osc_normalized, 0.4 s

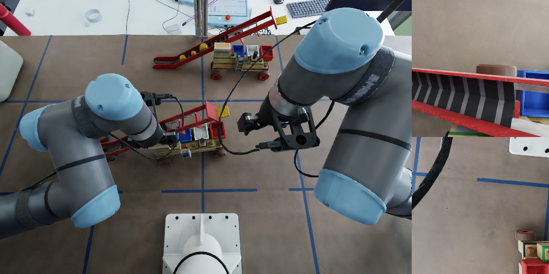R 355 -171 241, 0 0 -100, -10 99 0, 84. L 346 139 142, 1 -1 -100, 11 -99 1, 64. Camera 184 -5 699, 32 -2 -95, -3 -100 1

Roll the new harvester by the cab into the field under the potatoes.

[0.000, 0.000, 0.000, 0.000, 0.000, 0.000, -0.91, -0.015, 0.162, -0.001, 0.000, 0.000, 0.000, 0.47]
